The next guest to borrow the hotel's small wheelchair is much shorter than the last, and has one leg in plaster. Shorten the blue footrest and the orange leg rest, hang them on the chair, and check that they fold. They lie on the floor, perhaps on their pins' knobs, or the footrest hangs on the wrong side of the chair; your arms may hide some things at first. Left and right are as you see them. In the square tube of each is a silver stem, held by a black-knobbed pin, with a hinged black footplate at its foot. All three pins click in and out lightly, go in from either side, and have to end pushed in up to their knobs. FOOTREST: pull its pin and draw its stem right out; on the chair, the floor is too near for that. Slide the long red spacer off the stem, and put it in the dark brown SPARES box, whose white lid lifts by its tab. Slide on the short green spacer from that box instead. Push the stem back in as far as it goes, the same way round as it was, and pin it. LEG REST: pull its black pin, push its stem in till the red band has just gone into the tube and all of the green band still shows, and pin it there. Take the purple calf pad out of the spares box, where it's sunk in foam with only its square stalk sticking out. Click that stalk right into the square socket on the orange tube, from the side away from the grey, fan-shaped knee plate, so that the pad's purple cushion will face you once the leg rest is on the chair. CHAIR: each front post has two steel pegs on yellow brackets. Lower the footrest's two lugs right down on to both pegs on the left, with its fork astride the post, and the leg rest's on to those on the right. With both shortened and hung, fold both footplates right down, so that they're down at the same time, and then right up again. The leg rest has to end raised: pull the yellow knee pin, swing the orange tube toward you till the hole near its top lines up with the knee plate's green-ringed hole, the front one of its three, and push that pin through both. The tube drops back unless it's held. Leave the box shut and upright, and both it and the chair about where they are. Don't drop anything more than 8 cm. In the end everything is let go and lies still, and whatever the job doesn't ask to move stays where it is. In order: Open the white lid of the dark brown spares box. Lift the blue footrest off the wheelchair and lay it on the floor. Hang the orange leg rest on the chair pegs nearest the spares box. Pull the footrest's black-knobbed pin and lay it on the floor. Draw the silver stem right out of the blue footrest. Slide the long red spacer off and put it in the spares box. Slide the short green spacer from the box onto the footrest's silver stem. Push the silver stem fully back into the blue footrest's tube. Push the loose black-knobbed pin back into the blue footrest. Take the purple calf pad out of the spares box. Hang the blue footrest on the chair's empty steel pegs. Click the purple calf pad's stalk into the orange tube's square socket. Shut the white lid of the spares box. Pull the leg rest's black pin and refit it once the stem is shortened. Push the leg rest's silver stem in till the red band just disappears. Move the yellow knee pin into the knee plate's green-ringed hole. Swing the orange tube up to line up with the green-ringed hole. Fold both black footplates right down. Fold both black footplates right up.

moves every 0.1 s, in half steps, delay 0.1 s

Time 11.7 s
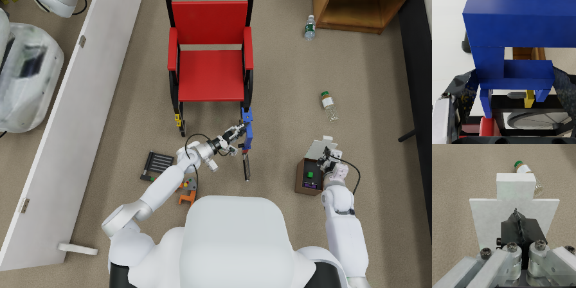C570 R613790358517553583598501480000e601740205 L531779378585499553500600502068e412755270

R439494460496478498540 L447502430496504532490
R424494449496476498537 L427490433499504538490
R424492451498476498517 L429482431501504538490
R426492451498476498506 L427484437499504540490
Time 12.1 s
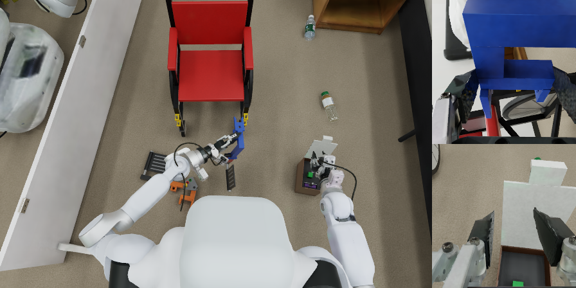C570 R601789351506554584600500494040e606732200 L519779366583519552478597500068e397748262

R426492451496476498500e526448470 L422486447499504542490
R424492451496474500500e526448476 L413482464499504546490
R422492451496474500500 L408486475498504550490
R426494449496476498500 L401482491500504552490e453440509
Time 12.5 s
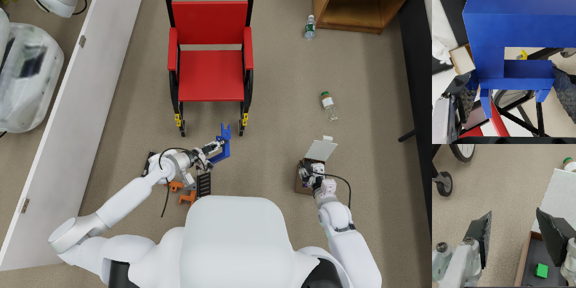C570 R586788342491556582599499511044e610723194 L502776358574545550448585499068e381735260

R426490451498476498500 L398480503500504552490e465448517
R426492451496476498500 L392484510498504554490
R426492451496476500500 L389484512500504556490
R422494453496474500500 L385484514500502556490
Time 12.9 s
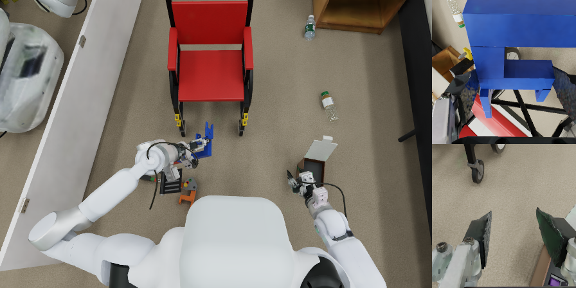C570 R571786332478558578596499528044e613715191 L482772359554570547420561501068e374724264

R424498453496476498500 L385488512498502558490
R421506462498476498500 L397492511498502552490
R415512468496474500500 L407492511499502546490
R414524478496474500500 L430498505498500532490
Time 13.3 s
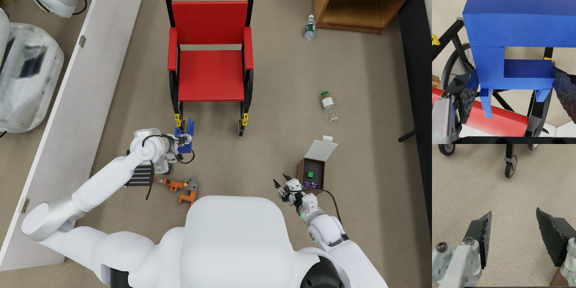C570 R556787323465560572590499544044e616711192 L461768362526585546404528502068e372717271

R413528488498476500500e505538538 L450502504500500522490e487464517
R412542496496476500500e495558544 L470508500499500512490e487462511
R410548504496476500500 L478508500498498506490
R411554512498478500500 L486510497
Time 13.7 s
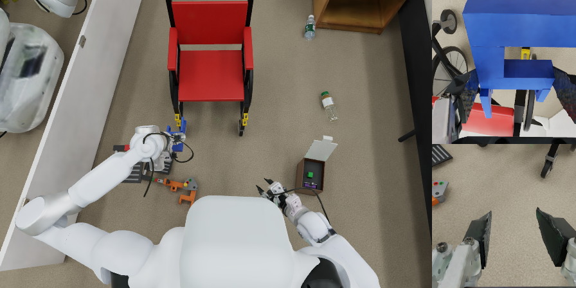C570 R538794321453562563580500559044e617718200 L455767362517587546402517504068e371712274

R407558515498478500500 L484510499
R407560515496476500500 L482510499498498506490e490474505
R407558515498476498500 L482510499498498506490e490470505
R409558517498476498500 L480510499
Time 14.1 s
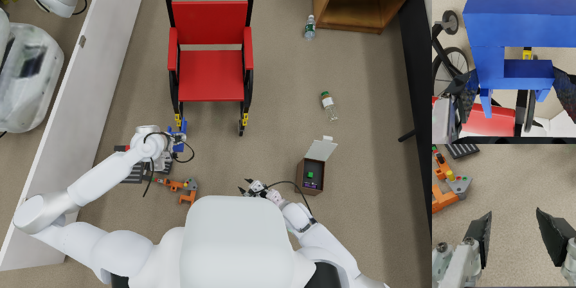C570 R520805322444564553569501572044e612733212 L456767362517588545402517503068e370710275

R407560513496476500500 L482512499
R411560516496478500500 L482512499
R409560515496478498500 L482510499
R409560515498476498500 L482510499e492480501
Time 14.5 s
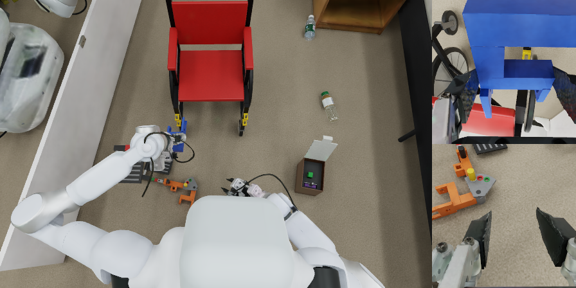C570 R501817324436565541556503583044e603745225 L456767362517588545402517504068e370708276

R409560515498476498500 L482510499e492476501
R411562514496476498500 L480510501
R409560515496476498500 L482512499
R411562516498478498500 L482510499
